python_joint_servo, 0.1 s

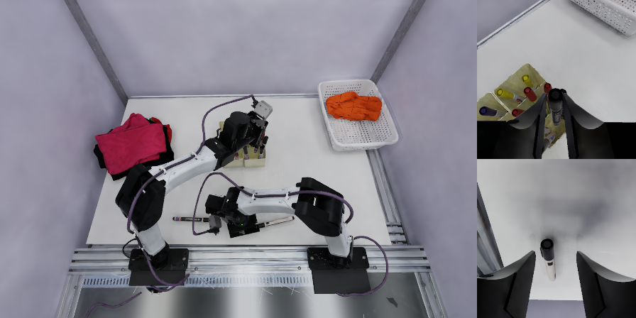R joints 72 114 77 -60 6 -29, 122 -24 32, 6 -12 -99, 98 21 3, 45. L joints -43 101 75 6 -3 4, 396 -53 227, 72 -61 -33, -66 -75 -7, 18. Camera -160 16 970, 51 1 -86, 0 -100 -2
right.servo_j([1.258, 1.997, 1.348, -1.041, 0.099, -0.514])
right.gripper.move(0.045)
left.servo_j([-0.758, 1.760, 1.315, 0.104, -0.059, 0.065])
left.gripper.move(0.018)

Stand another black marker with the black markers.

right.servo_j([1.264, 2.012, 1.293, -1.019, 0.097, -0.525])
right.gripper.move(0.046)
left.servo_j([-0.756, 1.787, 1.218, 0.260, -0.067, 0.066])
left.gripper.move(0.014)
